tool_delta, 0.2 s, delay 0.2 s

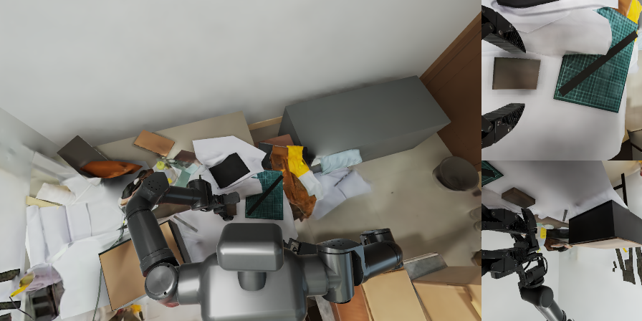R 39 1188 141, -92 17 36, -15 -99 6, 22. L -71 1322 296, 36 93 6, 19 -1 -98, 86. Camera 1394, -1 91 41, 100 1 0

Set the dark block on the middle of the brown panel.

R500500500500500500499 L498495515500499502501
